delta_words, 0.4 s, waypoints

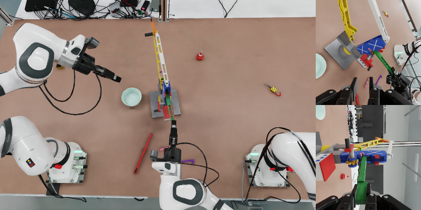R 52 829 245, 8 0 100, 1 -100 0, 20. L -191 688 401, 73 68 -10, 56 -66 -50, 24. Camera 1060, -2 93 38, 100 3 0

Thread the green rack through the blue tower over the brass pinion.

R left 4 down 1 away 18 tipaway 0 close 19 L right 0 open 1
